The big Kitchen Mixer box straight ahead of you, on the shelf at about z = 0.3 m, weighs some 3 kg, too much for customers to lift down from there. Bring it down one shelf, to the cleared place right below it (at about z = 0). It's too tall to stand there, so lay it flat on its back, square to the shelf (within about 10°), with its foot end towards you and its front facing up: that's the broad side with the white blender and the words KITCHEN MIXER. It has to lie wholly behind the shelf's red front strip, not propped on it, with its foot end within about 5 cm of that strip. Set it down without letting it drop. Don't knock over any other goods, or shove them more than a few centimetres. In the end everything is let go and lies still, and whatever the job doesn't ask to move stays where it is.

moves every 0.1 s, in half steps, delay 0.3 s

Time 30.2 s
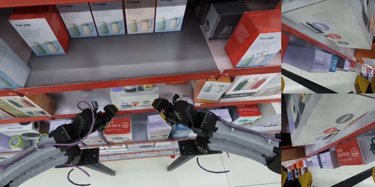C559 R517676336436551557551584481092 L463678329556555562553419525092

R506506499 L499484510505496492500
R508506501 L499484510505496492500
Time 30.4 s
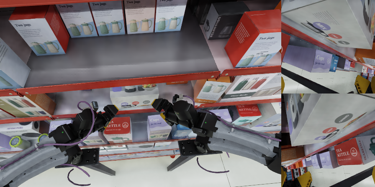C559 R517676336436552557551584481092 L463678328556556562553419525092

R508506501 L499484510505496492500
R508506501 L499482510507494493500
